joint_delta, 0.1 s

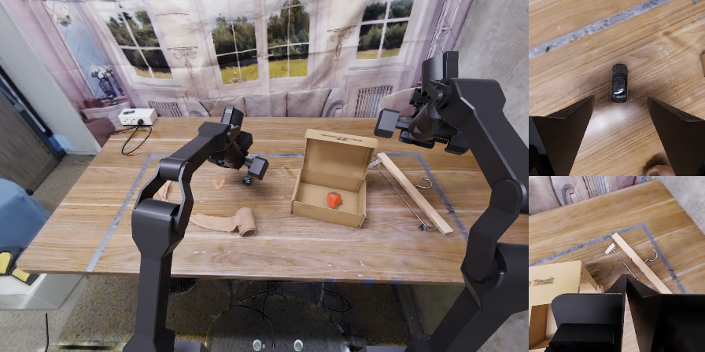R joints -5 105 111 -60 10 14, 459 -321 254, 57 -23 -79, -39 -92 -1, 0. L joints -12 130 114 -47 6 12, 533 115 76, 41 -19 -89, -43 -90 0, 63. Camera -47 26 653, 69 3 -72, 2 -100 -2

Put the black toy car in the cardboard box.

R495499500501496494501 L503499496502498499499
